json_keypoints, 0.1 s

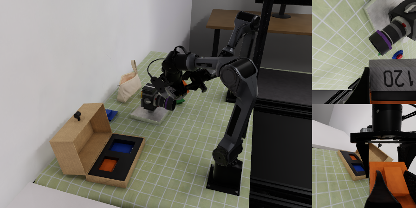R 225 31 213, 56 83 -3, 75 -49 45, 37. L 260 68 196, 19 -49 -85, 75 -49 45, 68. Camera 0 1059 745, 27 -81 -52, -95 -32 0
{"right": {"points": [157.9, -68.5, 216.5, 203.5, 44.9, 199.9, 246.0, 17.4, 225.3]}, "left": {"points": [237.0, 127.3, 297.5, 292.6, 46.8, 215.2, 226.5, 89.6, 175.8]}}

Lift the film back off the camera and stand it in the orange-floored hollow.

{"right": {"points": [157.2, -67.7, 217.4, 202.9, 45.5, 200.1, 245.6, 17.9, 225.6]}, "left": {"points": [237.6, 129.0, 297.3, 277.0, 57.7, 206.1, 241.5, 80.4, 185.2]}}
